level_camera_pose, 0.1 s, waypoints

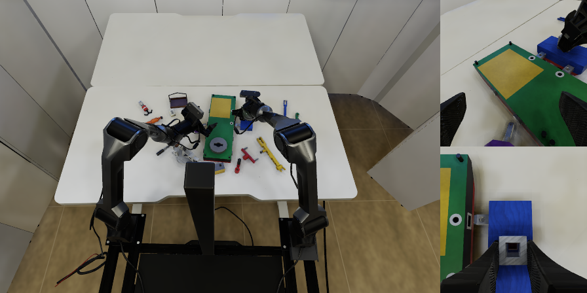R 144 911 681, 5 88 48, 100 -1 -10, 26. L -42 878 649, 57 42 71, 72 16 -68, 100. Camera 968, 2 87 50, 100 -2 0
R536728420505588548600499490026 L490719412557542571572516432100

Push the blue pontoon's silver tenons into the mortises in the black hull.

R535728420504587548600500491014 L490720412557542571572516432100
